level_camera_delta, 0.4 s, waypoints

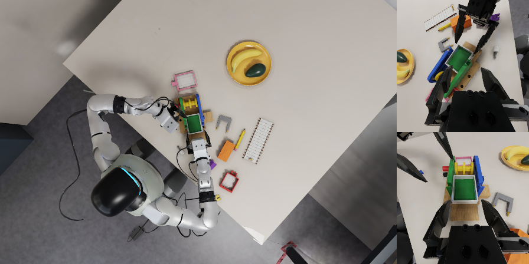R -8 1254 39, -17 49 86, 98 0 19, 67. L -74 1211 85, 62 71 -33, -69 29 -67, 61. Camera 1327, 0 100 4, 100 0 0

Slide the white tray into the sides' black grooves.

R500502491500500500463 L500500500500500500499
